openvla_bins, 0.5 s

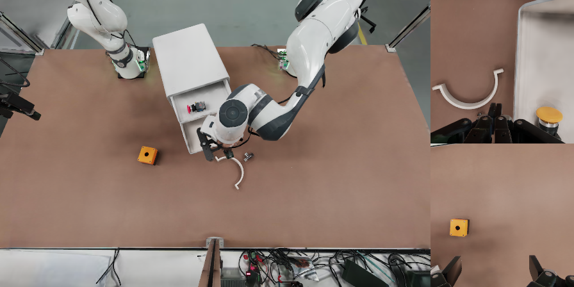R -575 -81 546, 3 40 92, -100 -7 6, 85. L 37 16 772, -4 26 96, -35 -91 23, 0. Camera 938, -2 -33 -94

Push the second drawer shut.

128 128 128 128 128 128 255 128 133 141 128 127 128 0
